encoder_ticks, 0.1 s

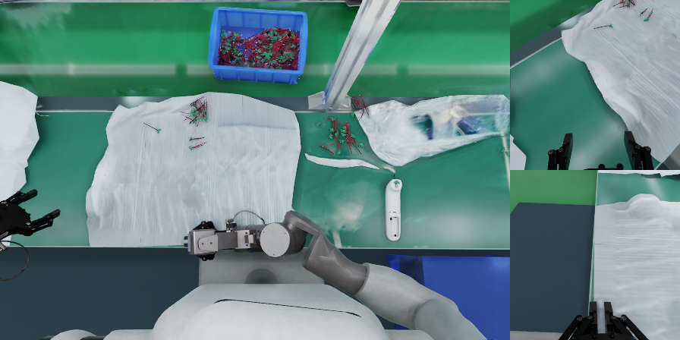R joints 3 22 -61 -110 -7 28 34, 157 179 14, -4 85 -53, 100 4 0, 9. L joints 70 44 -62 -103 -32 8 -65, 234 490 103, 57 -44 -70, -61 -79 0, 64. Camera 152 13 854, 21 1 -98, 1 -100 -1
2078,2293,1353,799,1967,2365,2438,9,2847,2544,1345,877,1688,2137,1303,64

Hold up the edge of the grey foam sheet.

2077,2295,1354,800,1967,2362,2438,0,2847,2544,1345,877,1688,2137,1303,64
